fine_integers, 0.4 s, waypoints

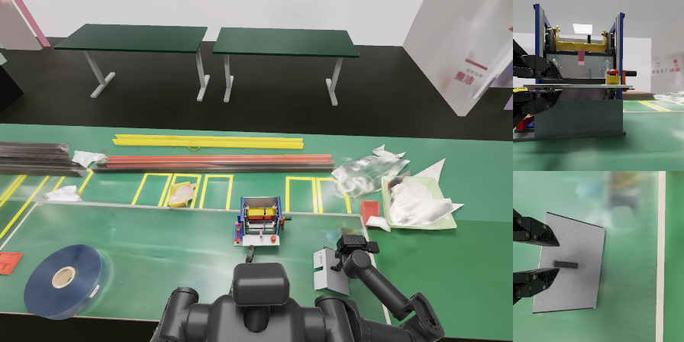R 323 -393 141, 4 -3 -100, -100 -3 -4, 36. L 384 34 118, 98 -20 -2, -2 0 -100, 18. Camera -105 0 1324, 64 2 -77, 4 -100 1
32339,-39341,14088,-22488,21860,-808,3571,38437,3414,11774,-11240,13722,-13537,1791

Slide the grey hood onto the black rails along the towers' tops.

31801,-40313,14434,-21189,23097,-12,3594,38461,3436,11751,-11235,13735,-13546,1864
